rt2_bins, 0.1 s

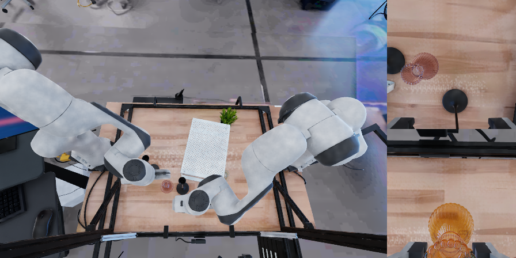R -270 18 115, 1 1 -100, -1 100 1, 37. L -152 229 189, 13 2 -99, -7 100 2, 61. Camera -324 60 1050, 44 -4 -90, 0 -100 4

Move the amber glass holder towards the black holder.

0 128 128 125 128 128 128 167 128 128 128 128 128 128 53
